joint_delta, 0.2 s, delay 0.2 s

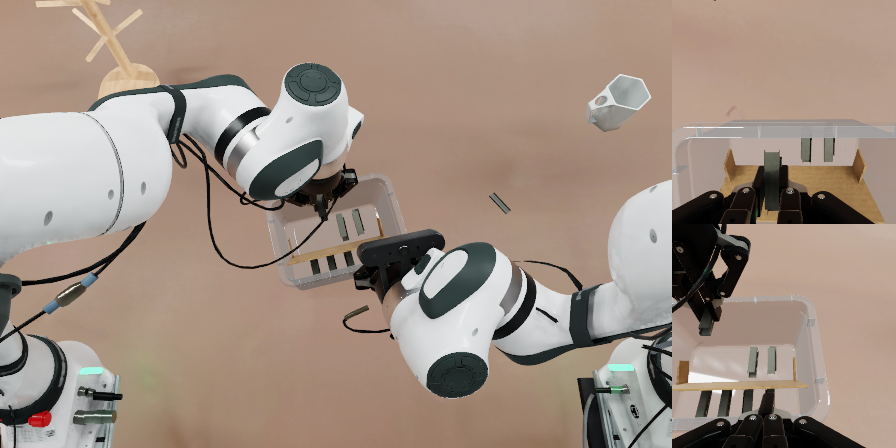R joints 48 5 31 -143 -77 139 132, 190 -50 149, 65 15 -74, 22 -98 -1, 0. L joints 85 -17 -143 -124 -14 136 -61, 294 58 136, -1 1 -100, 22 -98 -1, 16. Camera -93 20 1037, 36 1 -93, -1 -100 -1

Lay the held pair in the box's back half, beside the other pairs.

R501529498509476494520500 L524414463499414577549484
